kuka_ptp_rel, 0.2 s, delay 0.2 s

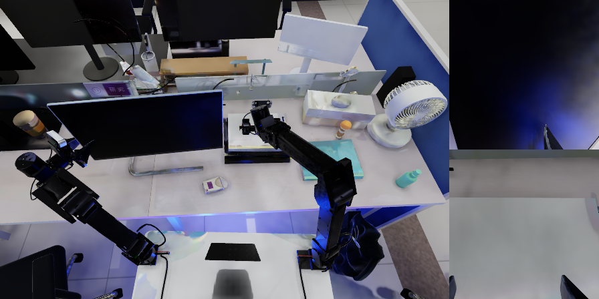R joints 29 110 88 -22 20 18, 488 -100 157, 73 2 -68, 4 -100 1, 72. L joints 58 110 63 45 93 1, 354 538 219, 83 -56 -3, -56 -83 1, 46. Camera -129 20 957, 52 2 -85, 3 -100 -1

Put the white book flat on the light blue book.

R: PTP_REL {A1 -1.83, A2 6.75, A3 7.60, A4 -1.27, A5 -1.13, A6 -0.99}
R: GRIP(71.3)
L: PTP_REL {A1 0.03, A2 -0.28, A3 -0.35, A4 -0.09, A5 -0.25, A6 0.15}
L: GRIP(1.1)
